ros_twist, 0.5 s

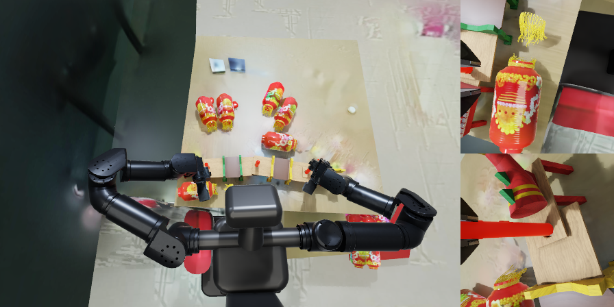R 345 -404 208, 47 -27 -84, 50 87 1, 19. L 270 186 240, 0 0 -100, -18 98 0, 25. Camera 32 51 1326, 32 0 -95, -3 -100 -1

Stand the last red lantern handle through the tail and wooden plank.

right_twist: {linear: {x: 0.000, y: 0.003, z: -0.004}, angular: {x: -0.03, y: -0.06, z: 0.00}}
right_gripper: {position: 0.000}
left_twist: {linear: {x: 0.000, y: 0.000, z: 0.000}, angular: {x: 0.00, y: 0.00, z: 0.00}}
left_gripper: {position: 0.025}
